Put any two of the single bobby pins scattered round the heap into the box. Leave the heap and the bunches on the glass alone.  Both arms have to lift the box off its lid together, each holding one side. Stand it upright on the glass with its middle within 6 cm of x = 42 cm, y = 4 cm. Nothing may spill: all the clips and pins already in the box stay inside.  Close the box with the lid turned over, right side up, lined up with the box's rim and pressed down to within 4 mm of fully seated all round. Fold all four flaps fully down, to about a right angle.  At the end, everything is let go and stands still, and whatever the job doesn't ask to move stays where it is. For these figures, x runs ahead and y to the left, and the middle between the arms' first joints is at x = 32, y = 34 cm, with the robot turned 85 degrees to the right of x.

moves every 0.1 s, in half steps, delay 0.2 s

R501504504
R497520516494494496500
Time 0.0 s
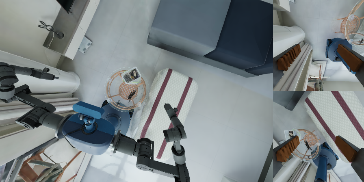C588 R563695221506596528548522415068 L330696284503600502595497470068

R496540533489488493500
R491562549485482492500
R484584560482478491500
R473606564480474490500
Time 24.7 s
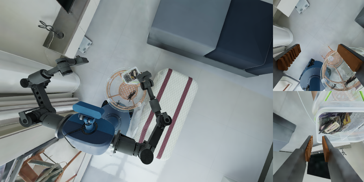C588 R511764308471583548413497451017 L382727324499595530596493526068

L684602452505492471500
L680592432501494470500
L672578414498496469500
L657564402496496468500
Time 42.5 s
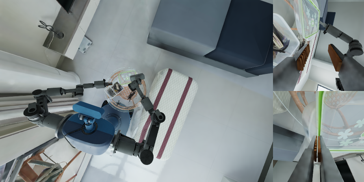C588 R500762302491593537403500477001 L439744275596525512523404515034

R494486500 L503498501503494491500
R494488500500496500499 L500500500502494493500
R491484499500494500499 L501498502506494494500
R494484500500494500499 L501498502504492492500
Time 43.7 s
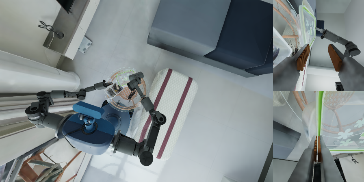C588 R497753302488593536406500467001 L439743277596507528506400506034

R496494499500498500499 L501500502
R496494501 L501498502501496497500
R498494501500498500499
R497494499 L500500500501496497500
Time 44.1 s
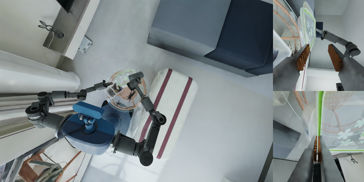C588 R496752302487593535406500465001 L439743277595505530504400505034

R497496499500498500499
hold
R498496501 L502498499502498499500
R498496501 L500500500504496499500
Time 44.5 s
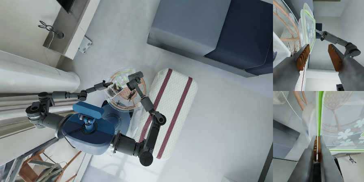C588 R495751302487593535407500464001 L439742277594504533503400504034

R498496501500498500499 L501500502
R497496499 L503498501501496497500
R497494499 L500498500503494497500
R500496500500498500499 L500500500503494497500
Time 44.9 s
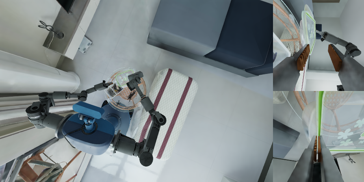C588 R495750302486593535407500463001 L440742277594503534502400503034

R498496501 L501500502504494499500
R498496501 L501500502504496499500
hold
hold
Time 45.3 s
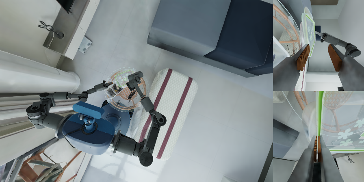C588 R494749302486593535408500462001 L440742277593501537500400501034

hold
hold
hold
L503506501
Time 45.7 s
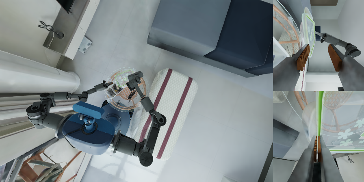C588 R494749302486593535408500462001 L440742277593500538500400500034

L503516501
L504522501500498500494
L506524500501498502494
L509524501501500502493
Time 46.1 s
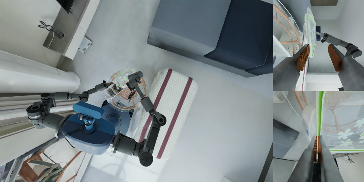C588 R494749302486593535408500462001 L440744278592500538500400500032

L509524503501500502495
L514520504501500502492
L518516505500500500493
L521512508500500500491
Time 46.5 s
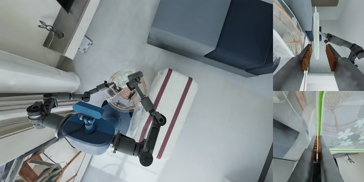C588 R494749302486593535408500462001 L442750278592501539502400500023

L524506509500500500492
L523502507500500500493
L521500508
L515500506
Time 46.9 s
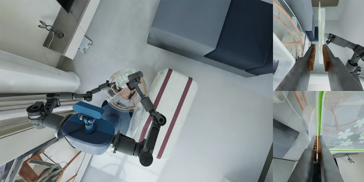C588 R494749302486593535408500462001 L446752280592501539502400500010

L509500503
L505500503500500500493
L503500501500500500493
hold
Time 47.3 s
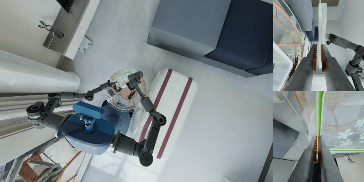C588 R494749302486593535408500462001 L449752281592501539502400500004

hold
hold
R500500500500498500527
R500500500500498500527
R500500500500500500510
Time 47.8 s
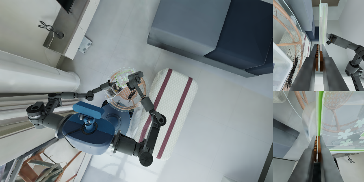C588 R494749302486593535408500462009 L449752281592502539502400500002

hold
hold
hold
R500492500
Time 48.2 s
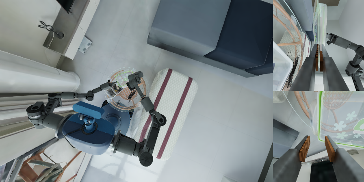C588 R494749302486593535408500462027 L449752281592502539502400500002

R500482500
R502476499 L500498500
R503474501 L500496500
R508476504 L500492500
R509476503 L499488498
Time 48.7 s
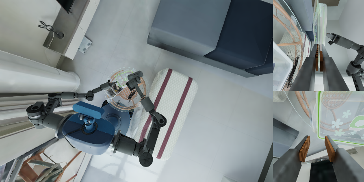C588 R494745302485593535408500461027 L449752281592502539502400500002

R510476505 L500488500
R513478506 L500490500
R515480506 L500490500
R515480506 L500490500
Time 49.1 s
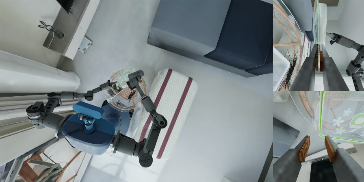C588 R496740303485593535408500461027 L449749281592501539501400500002

R509486503 L500492500
R508490504 L500492500
R509488503 L500492500
R509486503 L500492500
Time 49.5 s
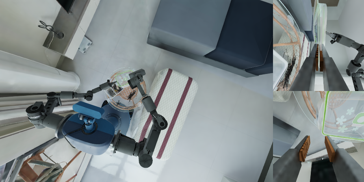C588 R498737304485593535408500461027 L449748281592501539501400500002

R509488503 L500494500
R508490504 L500494500
R507490502 L500494500
R507490502 L500494500
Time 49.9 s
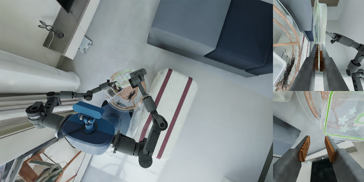C588 R500734305485593535408500461027 L449746281592501539501400500002

R505494503
R503494501 L498498501
R504494501 L500496500
R505494503
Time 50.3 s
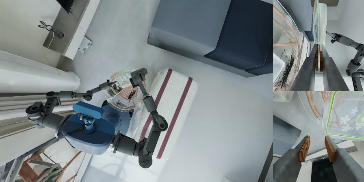C588 R502733305486593535408500462027 L449745281592501539501400500002

R505494503 L500496500
R503496501
R503496501 L500498500
R503496501 L499498498
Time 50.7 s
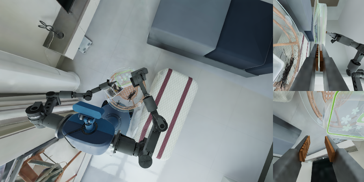C588 R503732306486593535408500462027 L449745281592501539501400500002

R503496501
L500498500
R502498499
R502496499
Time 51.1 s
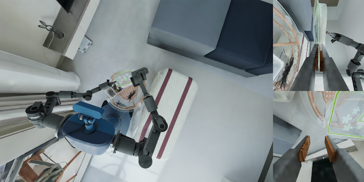C588 R503731306486593535408500462027 L449744281592501539501400500002

R503496501
R503496501 L500498500
R504496501
R503496501
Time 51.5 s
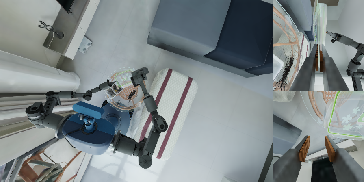C588 R504730306486593535408500462027 L449744281592502539502400500002

R503496501 L500498500
hold
hold
hold
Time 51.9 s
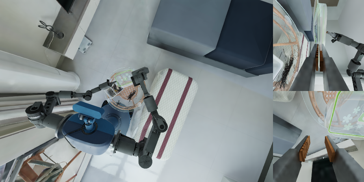C588 R504729306486593535408500462027 L449744281592502539502400500002

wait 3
L500500500521500508499
L500500500544500517499
L499500498563502526499
L500500500576502532499
L500500500588502536499
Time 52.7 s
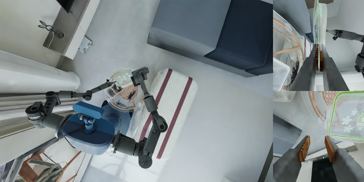C588 R504729306486593535408500462027 L449744281592501539511403476002

L500500500593502539499
L500500500595502540499
L500500500597502540499
L500500500597500540499
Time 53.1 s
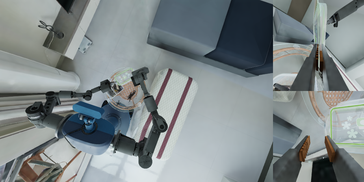C588 R504729306486593535408500462027 L449744281592501539533447422002

L500500500595500540499
L500500500595502540499
L500500500597502540499
L500500500595502540499
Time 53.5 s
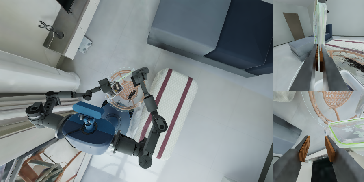C588 R504729306486593535408500462027 L449744281592501539537526411002

L499502498596502542499
L500500500590500538499
L500500500583502534499
L500500500566502527499
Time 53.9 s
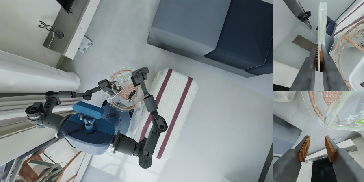C588 R504729306486593535408500462027 L449744281592501538517588456002

L500500500551500521499
L500500500527500510499
hold
hold
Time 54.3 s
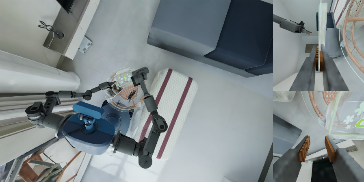C588 R504729306486593535408500462027 L449744281592501538499600499002

hold
hold
L495506491498498501499
L478520471496494499499
L455534445495490497499
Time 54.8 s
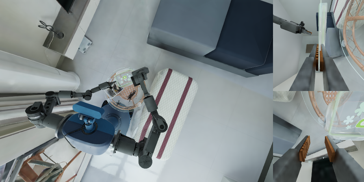C588 R504729306486593535408500462027 L449744281592501538499600500002

L434544427492484496499
L419544413491478497499
L411536407489476499499
L410526412488476502499
